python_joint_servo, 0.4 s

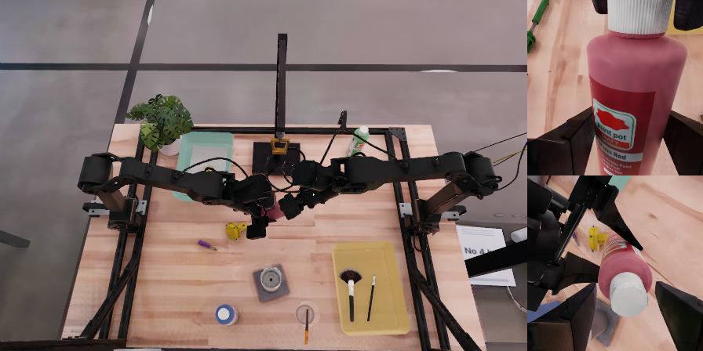R joints -1 91 73 -37 -2 54, 5 -46 194, -1 58 -81, 58 -66 -48, 45. L joints 2 102 67 -17 -1 1, 6 0 131, 2 -64 -77, -100 -1 -2, 47. Camera -296 12 1025, 43 2 -90, 1 -100 -1
right.servo_j([-0.021, 1.582, 1.280, -0.651, -0.033, 0.939])
right.gripper.move(0.045)
left.servo_j([0.038, 1.779, 1.178, -0.303, -0.013, 0.026])
left.gripper.move(0.047)

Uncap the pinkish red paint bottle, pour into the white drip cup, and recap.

right.servo_j([-0.020, 1.582, 1.273, -0.648, -0.032, 0.939])
right.gripper.move(0.013)
left.servo_j([0.039, 1.779, 1.178, -0.302, -0.013, 0.026])
left.gripper.move(0.035)
